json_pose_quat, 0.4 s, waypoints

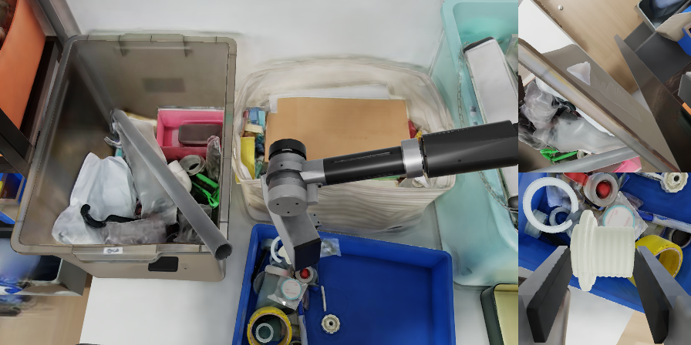R 356 -84 200, -11 -8 -99, -90 -42 14, 30. L 357 436 380, -2 1 -100, 65 76 -1, 82. Camera 86 -47 998, 47 4 -88, 8 -100 0
{"right": {"position": [0.356, -0.084, 0.200], "rotation": [0.064, 0.841, -0.536, -0.025], "gripper": 0.030}, "left": {"position": [0.357, 0.436, 0.380], "rotation": [0.011, -0.347, -0.938, 0.001], "gripper": 0.082}}

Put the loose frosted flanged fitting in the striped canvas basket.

{"right": {"position": [0.487, -0.059, 0.299], "rotation": [-0.009, 0.791, -0.612, 0.022], "gripper": 0.018}}
